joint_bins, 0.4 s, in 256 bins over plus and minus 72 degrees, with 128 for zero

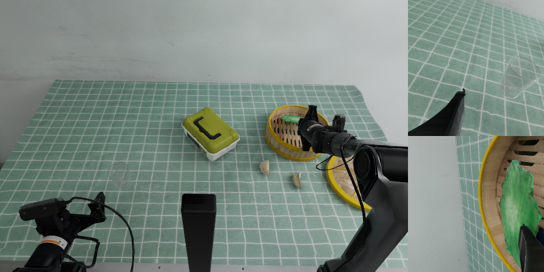R joints -4 105 -54 2 -14 89, 484 -331 100, 83 -5 -56, -56 4 -83, 3. L joints 1 0 -1 3 27 -18, 171 307 130, 92 3 -39, 12 -97 22, 100. Camera -128 -4 739, 65 1 -76, 1 -100 1

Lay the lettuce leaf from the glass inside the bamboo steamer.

128 128 128 129 128 127 0 128 128 128 128 128 128 255
